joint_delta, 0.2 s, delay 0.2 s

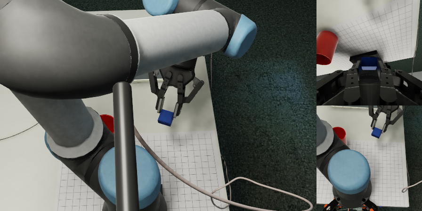R joints -224 -100 129 -83 -103 -17, 205 -90 156, -57 24 -78, -38 -92 0, 31. Camera -338 -38 918, 58 -3 -81, -5 -100 0

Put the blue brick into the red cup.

R759412542474565557469
